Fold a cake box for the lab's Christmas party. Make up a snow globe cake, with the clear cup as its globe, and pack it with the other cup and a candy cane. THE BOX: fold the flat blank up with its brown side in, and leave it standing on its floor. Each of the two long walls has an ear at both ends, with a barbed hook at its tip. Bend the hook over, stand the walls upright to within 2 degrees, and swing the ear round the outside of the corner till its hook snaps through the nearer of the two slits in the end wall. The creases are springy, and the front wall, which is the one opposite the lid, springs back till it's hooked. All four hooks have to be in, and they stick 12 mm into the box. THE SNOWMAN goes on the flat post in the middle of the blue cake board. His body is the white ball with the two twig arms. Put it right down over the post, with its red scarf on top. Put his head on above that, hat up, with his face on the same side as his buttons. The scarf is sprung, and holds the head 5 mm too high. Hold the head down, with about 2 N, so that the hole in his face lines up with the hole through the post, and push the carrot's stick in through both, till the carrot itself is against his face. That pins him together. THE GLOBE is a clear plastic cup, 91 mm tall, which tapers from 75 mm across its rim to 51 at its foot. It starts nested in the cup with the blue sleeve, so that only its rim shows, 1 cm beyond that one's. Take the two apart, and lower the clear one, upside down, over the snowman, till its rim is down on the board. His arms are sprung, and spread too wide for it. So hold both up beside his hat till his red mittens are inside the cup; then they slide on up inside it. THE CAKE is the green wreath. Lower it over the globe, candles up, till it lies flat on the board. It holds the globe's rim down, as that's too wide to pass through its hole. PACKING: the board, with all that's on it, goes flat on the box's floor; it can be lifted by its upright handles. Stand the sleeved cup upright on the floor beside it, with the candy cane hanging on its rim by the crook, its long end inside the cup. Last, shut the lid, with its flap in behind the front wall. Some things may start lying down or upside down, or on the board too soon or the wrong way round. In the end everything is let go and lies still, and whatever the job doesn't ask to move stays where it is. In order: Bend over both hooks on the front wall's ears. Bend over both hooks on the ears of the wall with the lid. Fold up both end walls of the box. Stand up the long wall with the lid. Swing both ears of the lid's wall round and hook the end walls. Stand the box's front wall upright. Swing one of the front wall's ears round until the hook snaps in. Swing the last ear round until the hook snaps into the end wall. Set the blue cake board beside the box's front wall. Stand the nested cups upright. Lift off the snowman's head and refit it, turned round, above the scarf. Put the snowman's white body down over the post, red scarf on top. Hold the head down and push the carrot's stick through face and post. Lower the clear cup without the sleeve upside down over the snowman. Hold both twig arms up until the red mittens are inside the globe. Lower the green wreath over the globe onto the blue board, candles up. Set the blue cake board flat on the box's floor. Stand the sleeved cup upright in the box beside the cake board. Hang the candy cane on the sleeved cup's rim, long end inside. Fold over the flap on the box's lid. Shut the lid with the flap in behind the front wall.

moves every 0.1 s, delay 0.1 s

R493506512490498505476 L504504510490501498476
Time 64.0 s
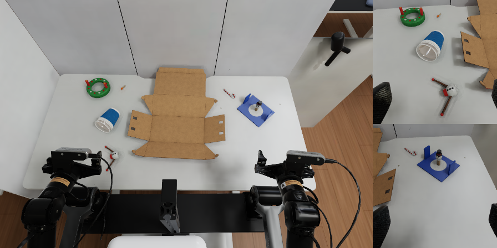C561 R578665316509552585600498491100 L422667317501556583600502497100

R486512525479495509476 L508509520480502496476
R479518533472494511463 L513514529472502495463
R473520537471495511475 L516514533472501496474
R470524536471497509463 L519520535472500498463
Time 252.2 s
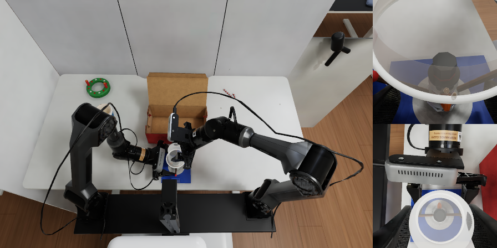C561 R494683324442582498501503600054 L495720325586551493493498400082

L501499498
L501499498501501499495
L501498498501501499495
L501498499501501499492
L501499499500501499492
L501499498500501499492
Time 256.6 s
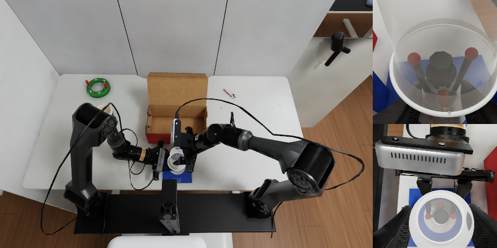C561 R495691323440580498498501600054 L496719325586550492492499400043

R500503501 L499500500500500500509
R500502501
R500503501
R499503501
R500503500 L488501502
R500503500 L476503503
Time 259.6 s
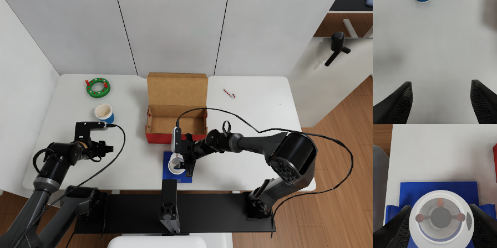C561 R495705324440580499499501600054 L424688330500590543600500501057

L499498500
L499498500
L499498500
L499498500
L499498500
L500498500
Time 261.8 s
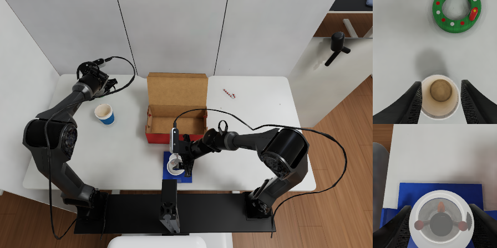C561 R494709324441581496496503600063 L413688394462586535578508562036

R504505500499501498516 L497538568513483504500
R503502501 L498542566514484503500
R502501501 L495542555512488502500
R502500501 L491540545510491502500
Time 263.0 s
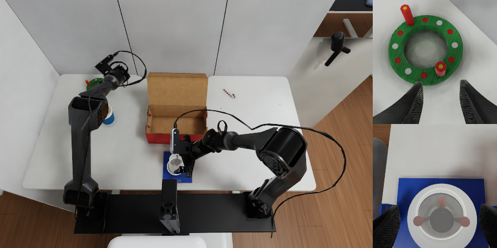C561 R495710324443582495496503600079 L411712421450577539562501579036

L497494502
L496493502
L497493502
L497493502
L497493502
L489505508
L482517515
L480522516
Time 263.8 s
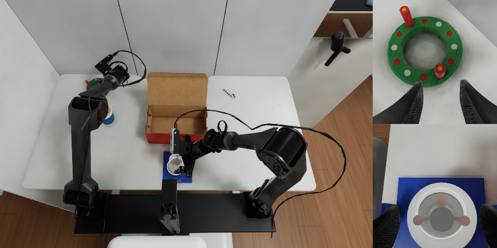C561 R495710324443582495496503600079 L409713423450577540562499579036

L481522513500501500500
L489512507
L495503505
L498498503500501500465
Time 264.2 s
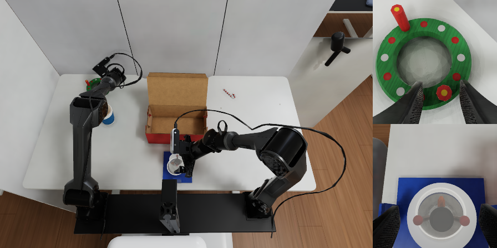C561 R495710324443582495496503600079 L405720426450577539561499579035

L498497502500501500465
L498498501500501500480
L498499500500501500489
L498499500500501500489
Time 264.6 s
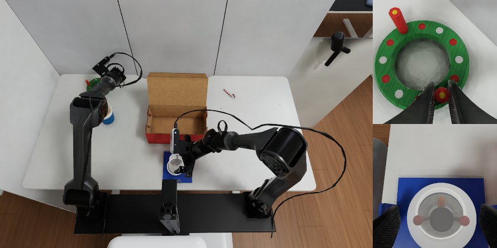C561 R495710324443582495496503600079 L405719426450577540561499579013

L498499500500501500489
L498499500
hold
hold
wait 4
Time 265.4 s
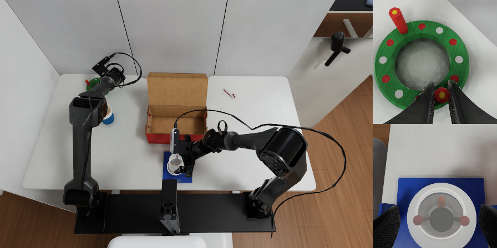C561 R495710324443582495496503600079 L405719426451577540562499578013

hold
R507484501 L500482499
R515469501 L500465498
R522458500499501500500 L512445497502504499490
R525455499498502499500 L523431496504508498490
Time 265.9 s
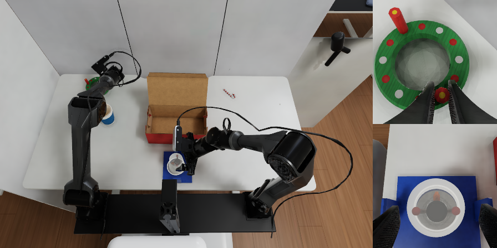C561 R499703325442582498498502600079 L405713426452578541563499577013

R542464506494516496495 L537426495506513497490
R558475514490531493495 L548428493506517496490
R571485516488543491492 L556434490505520496490
R578492513488548489492 L560436489506522496490
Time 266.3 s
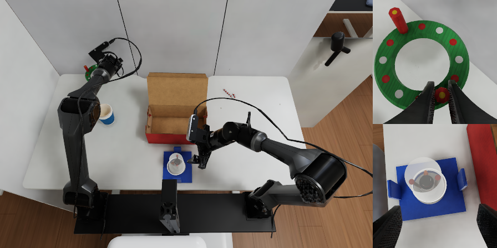C561 R515692330447584508526507596073 L416690424461576552574492567013

R581495509490551490492 L562437489507523496490
R582497506492553490493 L563437488509524496490
R582497502495555492494 L564438486509525496490
R583497499497557493500 L564438483510526497490
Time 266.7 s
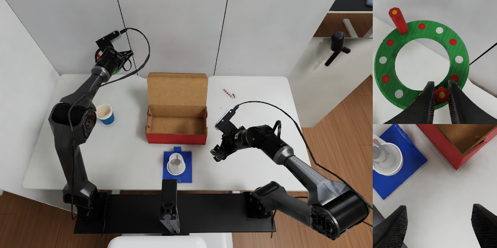C561 R541689333467590527576508564062 L434671421479573565588485545013

R583496494500559494500 L564439480511526497490
R583495490503560494500 L564439477511526497490
R556496492502540496500 L563441472512527498490
R529498495501521498500 L563442468513528498490
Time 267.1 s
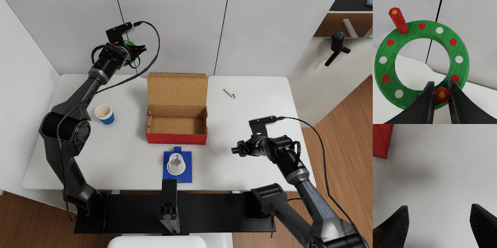C561 R567687332496590543600502506061 L453654414501567574596480517013

R509499498500506499500 L562444462513529498490
R501501498 L562445459513529498490
R501501498 L560450452513529499490
L558454446514530499490
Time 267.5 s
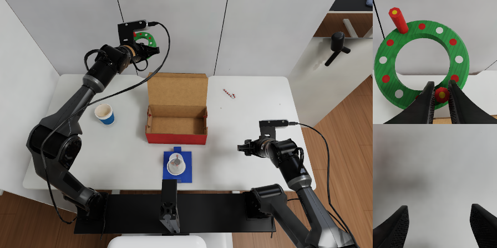C561 R569687332498590544600502501061 L471638402525558578597479484013

L555462439514530500490
L552468435513531500490
L547479430512531501490
L542488427512531502490
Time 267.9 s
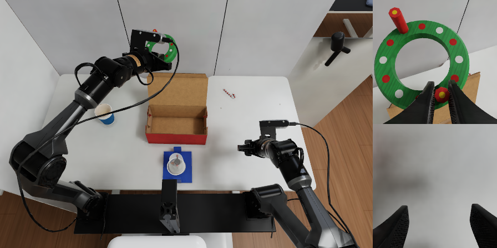C561 R569687332498590544600502501061 L487630382549550571586486451013

L535502425510529503490
L529512425509528503490
L521524428506526504490
L516532432505524504490
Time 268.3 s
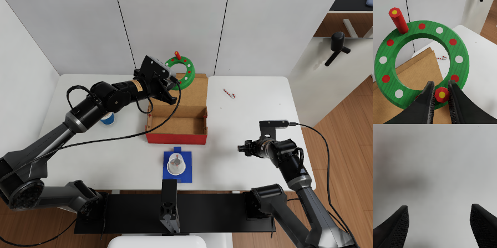C561 R569687331498590543600501501061 L496637358567550555566495425013

L510540437503522505490
L507545442502520506490
L501550448500518507490
L498554452499516508490
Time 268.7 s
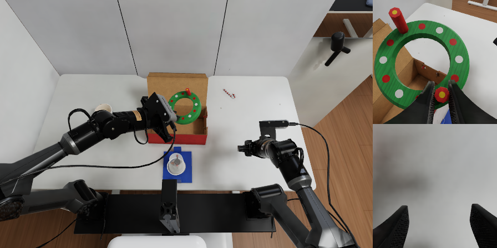C561 R569687331498590543600501501061 L497655338572557538546501411013

L494557457497513509490
L492560460495512510490
L488561465493510512490
L486563468493509513490
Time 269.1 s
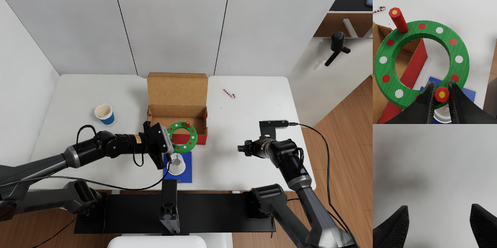C561 R569687331498590543600501501061 L492676323568569524532501405013

L491555478494505510490
L496548487496503507490
L502526495498501502490
L505510499
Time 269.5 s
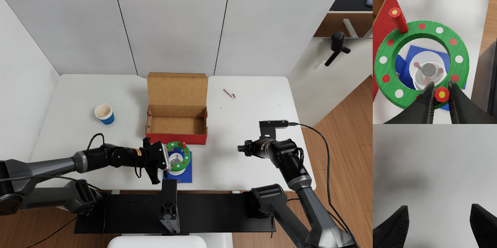C561 R569687331498590543600501501061 L488693317561577516527499404013

L506500500
L505499500
L505500499
L504500499
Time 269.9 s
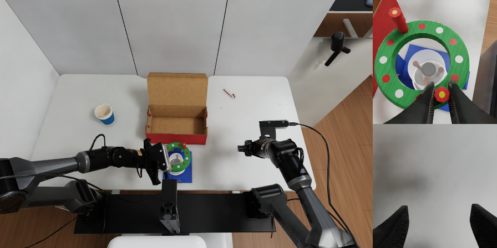C561 R569687331498590543600501501061 L489693318562577517527499404013

L504500499
L504500499
L504500499
L504500499
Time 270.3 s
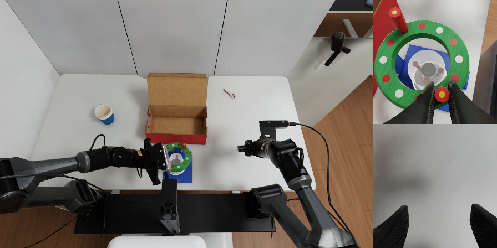C561 R569687331498590543600501501061 L489693318562577517527500404013

L504500499
L504500499
L504500499
L504500499
L504500499
L504500499
L504499499
L504499499
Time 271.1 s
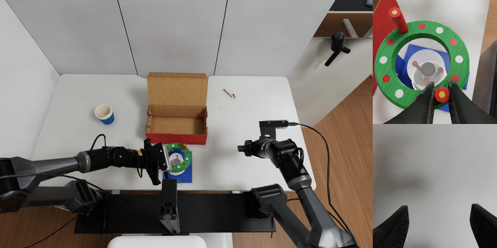C561 R569687331498590543600501501061 L489693317562577517527499404013

L504499499
L503499500
L503499500
L503499500
L503499500
L503499500
L503498500
L503498500
L503498500
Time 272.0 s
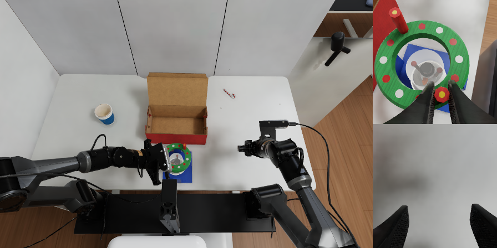C561 R569687331498590543600501501061 L489694317562577516527498404013

L503498500
L503498500
L502498500
L502497500
L502498500
L500500500500498501490
L498503499500496503490
L498503500500494503490
L498502501501494502490
L501499501502494500490
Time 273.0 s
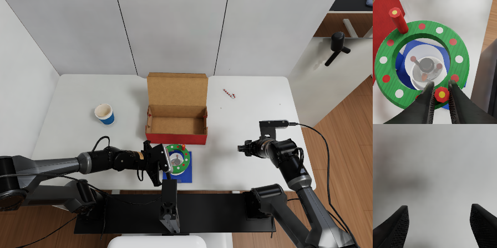C561 R569687331498590543600501501061 L488695317558579519532499405013

L503498500502494499490
L505496498502494497490
L507495498501495495490
L506495498501497496490
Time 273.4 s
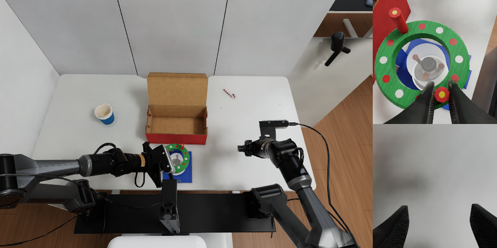C561 R569687331498590543600501501061 L489695317557579524538501408013

L504495499501499497490
L502504500
L502512500
L502519500
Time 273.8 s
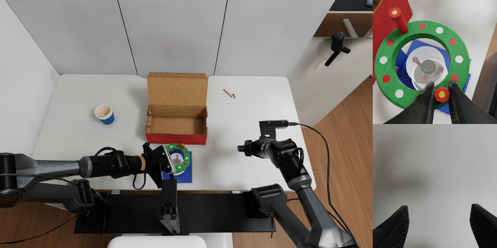C561 R569687331498590543600501501061 L489696317558578525539501408013

L502522500
L503522501
L503521501
L503521501
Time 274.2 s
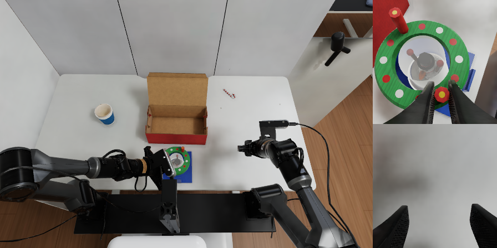C561 R569687331498590543600501501061 L489704316558578525539500408013

L502521501
L502521500
L502522500
L502518501
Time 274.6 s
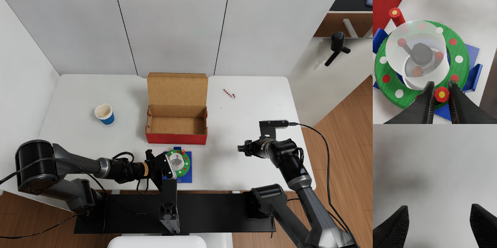C561 R569687331498590543600501501061 L490712316558578525539500408013

L502515501
L502511500
L501510500
L501508500
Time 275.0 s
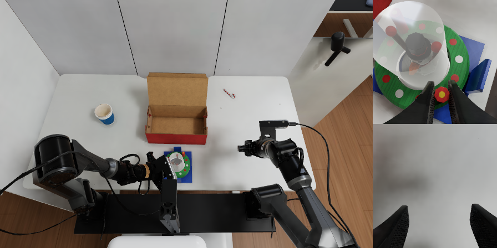C561 R569687331498590543600501501061 L490717316558577525539500408013

L500506500
L500503500
hold
hold
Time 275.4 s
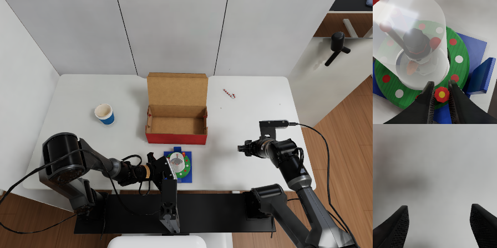C561 R569687331498590543600501501061 L490718317559577525539500408013

hold
hold
hold
hold
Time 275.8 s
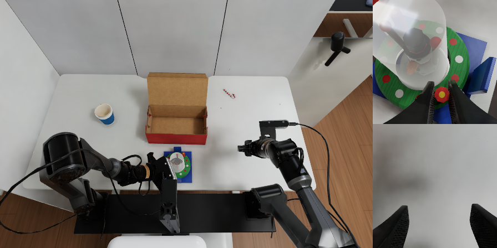C561 R569687331498590543600501501061 L490718317559577525539501408013

hold
L500500499500499500517
L500500499500499500517
L500500500500499500513
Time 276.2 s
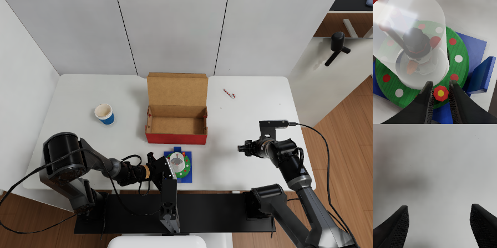C561 R569687331498590543600501501061 L490718317559577525539500408027

hold
hold
hold
hold
hold
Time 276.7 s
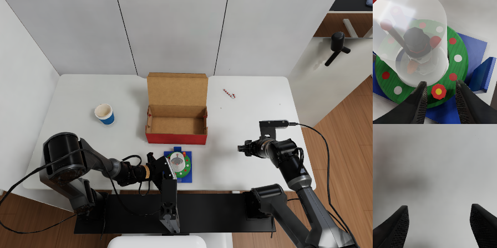C561 R569687331498590543600501501061 L490718317559577526540500408027

hold
hold
L488485494
L476470489
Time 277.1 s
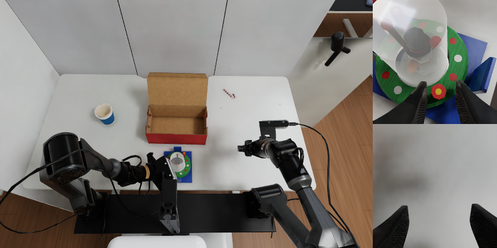C561 R569687331498590543600501501061 L490717316559576526540500408027

L479452494503502499500
L489443500505503498500
L503445511506506504487
L513450520507508511487
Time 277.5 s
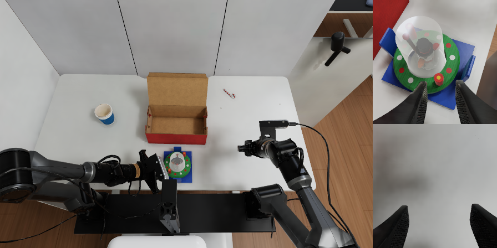C561 R569687331498590543600501501061 L486700315561574527537504407023

L516467522503512521486
L515481520499514527492
L515496516492518532500
L516505512487519533500
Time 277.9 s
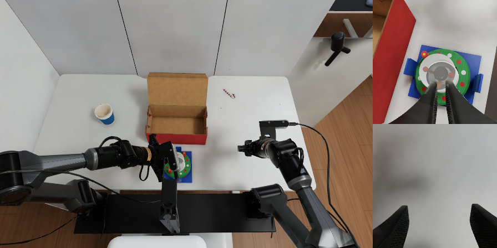C561 R569687331498590543600501501061 L493691323545587520521512403007

L515517509487517527500
L514526508488514521500
L507527505492508513500
L502523503495504507500
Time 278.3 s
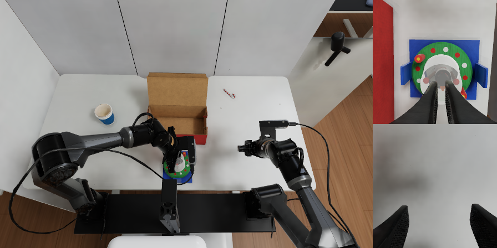C561 R569687331498590543600501501061 L499698326523597502502501400007

L499516501498501503500
L499513502
L499512502
L498513502
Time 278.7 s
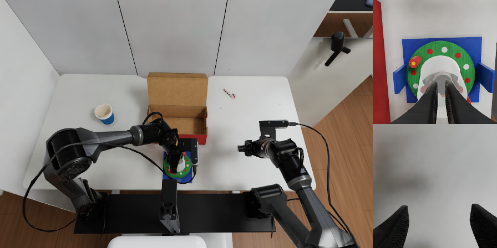C561 R569687331498590543600501501061 L499703326521598500500500400007

L498509501
L497506501
L496506501
L496506501
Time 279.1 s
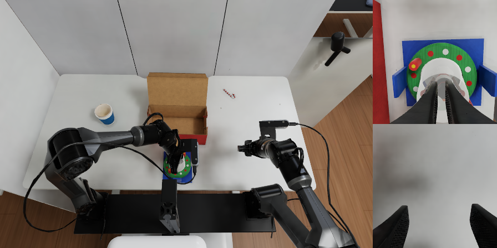C561 R569687331498590543600501501061 L500704326522598500500500400007

L496506501
L496506501
L496496500
L496486500
L496477500
L497469500
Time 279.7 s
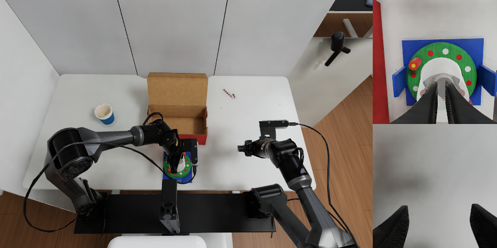C561 R569687331498590543600501501061 L499703326520598499500499400007

L500471501
L501477502
L501484502
L501487502
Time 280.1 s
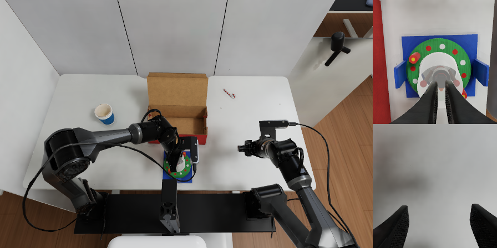C561 R569687331498590543600501501061 L498699326519598498501498400007

L501487502
L501489502
L501491501
L501492501
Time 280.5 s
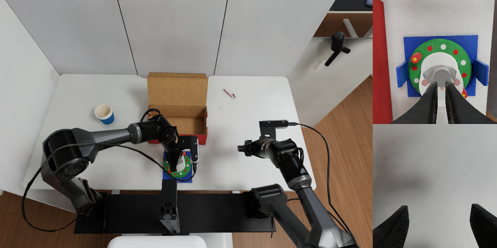C561 R569687331498590543600501501061 L499698326520598499501499400007

L501492501
L501492501
L501492501
L501492502
L501493502
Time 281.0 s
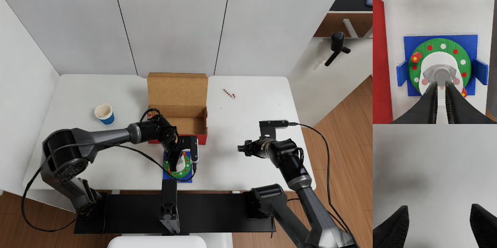C561 R569687331498590543600501501061 L499697326520598499501499400007

L500495501
L500497500
L500497500
L500498500
L500498500
L500498500
L500498500
L500498500
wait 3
